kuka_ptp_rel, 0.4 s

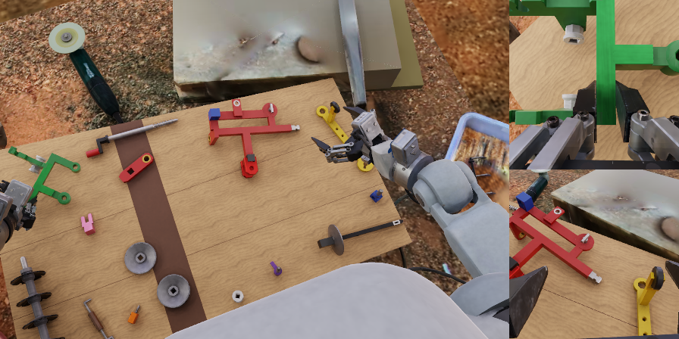R joints -92 55 36 106 23 -13 -19, 442 -289 270, 81 33 -49, 40 -92 4, 100. L joints 56 -45 -15 -81 3 30 36, 539 380 183, 55 -14 -82, -63 -71 -30, 15. Camera 101 9 1213, 30 -11 -95, -35 -94 0

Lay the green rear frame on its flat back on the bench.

R: PTP_REL {A1 12.48, A2 -2.18, A3 -9.97, A4 -7.11, A5 -5.45, A6 15.19, A7 -10.98}
R: GRIP(56.5)
L: PTP_REL {A1 -2.66, A2 -2.31, A3 -2.51, A4 -0.93, A5 -11.22, A6 5.97, A7 12.92}
L: GRIP(0.0)
